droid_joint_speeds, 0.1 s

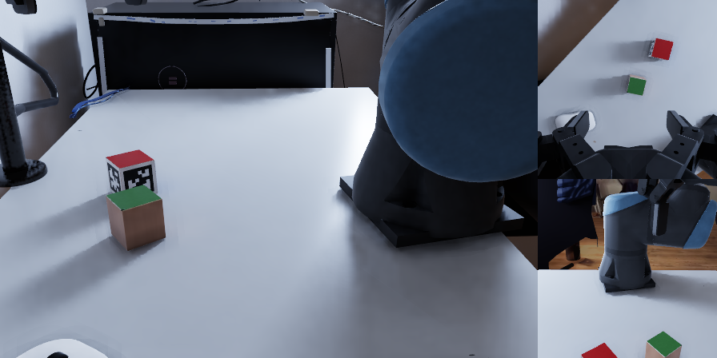R joints -207 -118 130 -102 -90 28, 313 -6 215, 0 1 -100, -82 -58 -1, 85. Camera 280 412 248, -23 -88 -42, -97 26 0

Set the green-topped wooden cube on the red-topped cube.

[-0.04, 0.24, 0.40, -0.66, -0.02, 0.13, 0.00]
